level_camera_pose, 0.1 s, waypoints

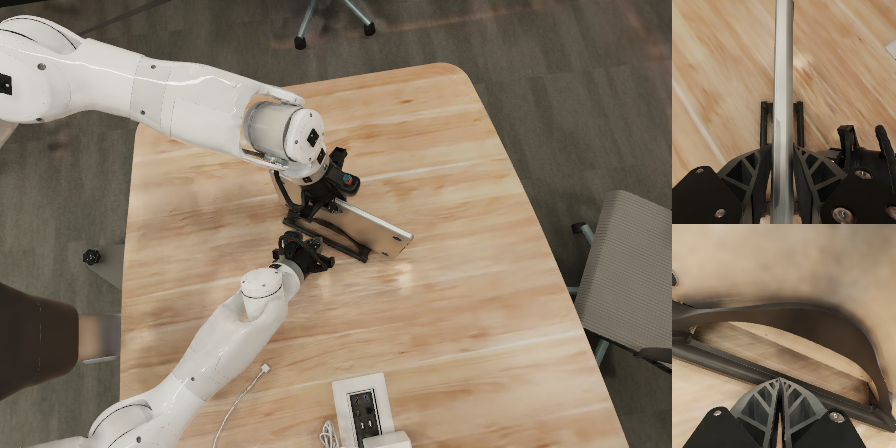R -36 953 188, 38 70 60, 92 -34 -19, 0. L 11 760 224, 34 92 -19, -45 -1 -89, 14. Camera 971, 1 97 24, 100 -1 0
R491738297538570560592466481000 L503690306534592481455499411014

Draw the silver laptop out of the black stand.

R491740297537571559593467481000 L506680306538591481455500411000
